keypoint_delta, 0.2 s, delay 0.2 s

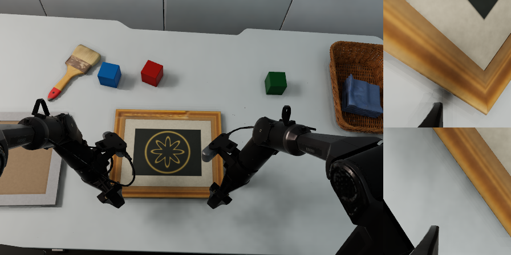R 125 808 199, -33 89 -32, 57 46 68, 99. L -153 807 198, 33 89 -32, 58 -46 -67, 99. Camera 852, 5 91 42, 100 -6 0

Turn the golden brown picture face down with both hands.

R499511500498498498505503502 L502511501502500498495503504
